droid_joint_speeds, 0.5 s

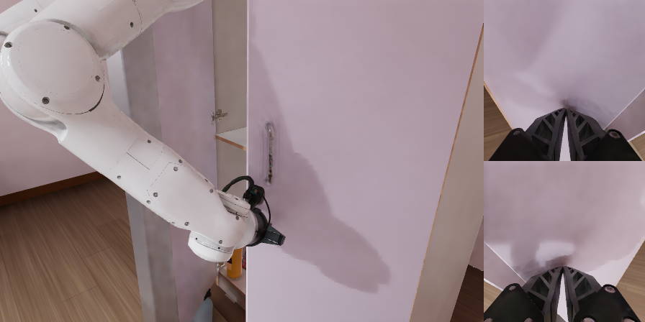R joints -149 -74 108 -96 16 -17 38, 133 -273 50, 74 41 -53, 41 -91 -12, 0. L joints 152 -83 -110 -98 -10 -21 -36, 118 259 51, 79 -34 -52, -33 -94 12, 0. Camera -301 -763 491, 56 73 -38, 79 -61 0

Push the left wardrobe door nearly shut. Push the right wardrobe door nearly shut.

[0.22, -0.30, -0.35, -0.12, -0.47, 0.04, -0.39, 0.99, -0.22, -0.30, 0.31, -0.07, 0.49, 0.02, 0.36, 1.00]
